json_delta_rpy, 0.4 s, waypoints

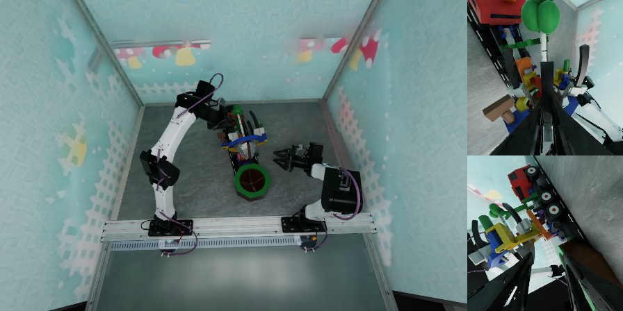R 303 -198 103, 41 87 -26, -40 -9 -91, 45. L 385 18 259, 12 -67 -73, -2 -74 68, 12. Camera -148 6 953, 48 0 -88, -2 -100 -1

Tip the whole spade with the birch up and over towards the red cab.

{"right": {"rotation": {"roll": 0.0, "pitch": 0.1, "yaw": 0.1}}, "left": {"position": {"x": 11.3, "y": 3.7, "z": -4.8}, "rotation": {"roll": 0.1, "pitch": 1.5, "yaw": 1.5}, "grip": 0.00}}
